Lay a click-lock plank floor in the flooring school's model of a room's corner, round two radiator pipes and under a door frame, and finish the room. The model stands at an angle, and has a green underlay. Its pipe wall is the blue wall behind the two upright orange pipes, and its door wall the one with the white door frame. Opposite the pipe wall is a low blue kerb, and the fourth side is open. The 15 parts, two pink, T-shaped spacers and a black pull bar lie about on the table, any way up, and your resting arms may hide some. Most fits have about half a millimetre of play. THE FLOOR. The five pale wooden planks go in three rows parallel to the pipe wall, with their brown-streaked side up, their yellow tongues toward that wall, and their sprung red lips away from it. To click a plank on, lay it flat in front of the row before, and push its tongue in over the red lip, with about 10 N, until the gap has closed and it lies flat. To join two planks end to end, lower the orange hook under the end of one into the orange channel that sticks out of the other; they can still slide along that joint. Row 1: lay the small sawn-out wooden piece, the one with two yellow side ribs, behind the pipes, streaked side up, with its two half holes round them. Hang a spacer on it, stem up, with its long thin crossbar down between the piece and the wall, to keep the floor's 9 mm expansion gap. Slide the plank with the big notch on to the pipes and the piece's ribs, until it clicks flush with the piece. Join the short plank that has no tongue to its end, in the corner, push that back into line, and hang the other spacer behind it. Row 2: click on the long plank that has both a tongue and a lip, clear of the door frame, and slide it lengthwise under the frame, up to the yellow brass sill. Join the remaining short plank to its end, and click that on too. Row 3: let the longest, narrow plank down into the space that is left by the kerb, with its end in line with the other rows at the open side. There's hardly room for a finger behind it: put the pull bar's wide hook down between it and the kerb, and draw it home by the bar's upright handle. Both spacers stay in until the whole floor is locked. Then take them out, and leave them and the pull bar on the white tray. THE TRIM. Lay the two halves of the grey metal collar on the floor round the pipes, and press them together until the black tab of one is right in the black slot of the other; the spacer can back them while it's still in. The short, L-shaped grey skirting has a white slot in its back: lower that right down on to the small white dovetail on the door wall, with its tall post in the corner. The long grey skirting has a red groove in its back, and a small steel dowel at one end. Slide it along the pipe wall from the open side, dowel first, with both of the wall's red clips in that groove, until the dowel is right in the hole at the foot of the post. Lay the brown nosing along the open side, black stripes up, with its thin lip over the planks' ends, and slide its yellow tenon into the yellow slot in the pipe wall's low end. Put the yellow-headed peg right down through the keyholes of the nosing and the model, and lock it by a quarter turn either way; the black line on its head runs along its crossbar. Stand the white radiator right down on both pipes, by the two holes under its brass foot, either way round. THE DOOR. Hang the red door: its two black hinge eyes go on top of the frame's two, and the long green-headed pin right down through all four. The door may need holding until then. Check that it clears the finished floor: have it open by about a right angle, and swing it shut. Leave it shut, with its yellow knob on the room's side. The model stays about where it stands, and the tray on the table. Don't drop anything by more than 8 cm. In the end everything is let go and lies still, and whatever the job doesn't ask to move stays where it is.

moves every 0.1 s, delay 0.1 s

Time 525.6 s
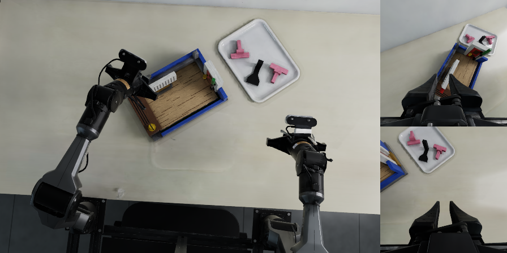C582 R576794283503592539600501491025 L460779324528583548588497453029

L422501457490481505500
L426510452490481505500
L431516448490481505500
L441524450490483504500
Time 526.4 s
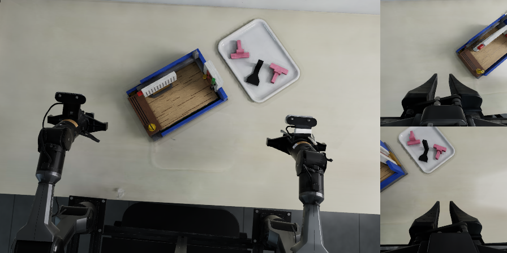C582 R576794283503592539600501491025 L422789296506592540599498489029

L491520492499498502500
L495511497
L496505499
L497502500
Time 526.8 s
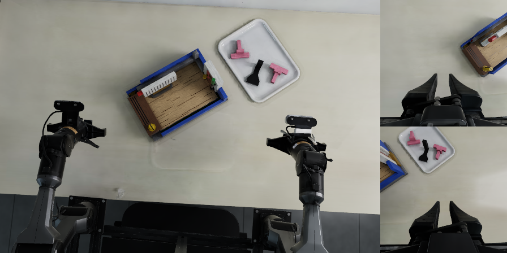C582 R576794283503592539600501491025 L421794294505592540600498491029

L497502500
L497502500
L497502500
L497502500
L497502499
L497502499
L498502499
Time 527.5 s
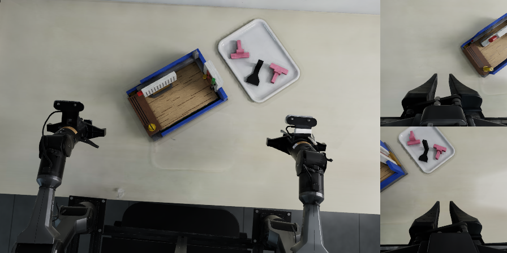C582 R576794283503592539600501491025 L421794294505592540600499491029

L498502500
L498502500
L498502500
L498502500
L498502499
L498502499
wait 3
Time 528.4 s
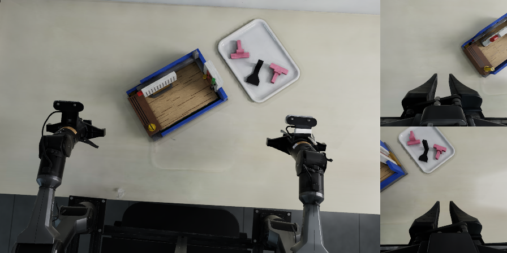C582 R576794283503592539600501491025 L420794294504592540600499491029

hold
hold
hold
hold
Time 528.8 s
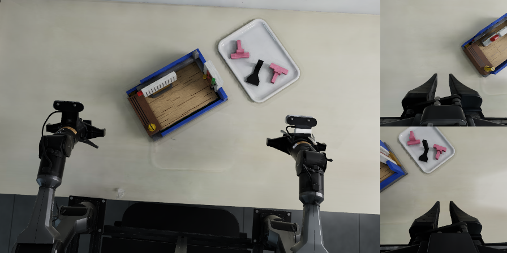C582 R576794283503592539600501491025 L420794294504592540600500491029

hold
hold
hold
hold
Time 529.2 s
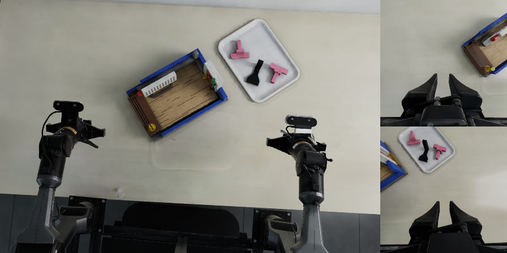C582 R576794283503592539600501491025 L420794294504592540600500491029

hold
hold
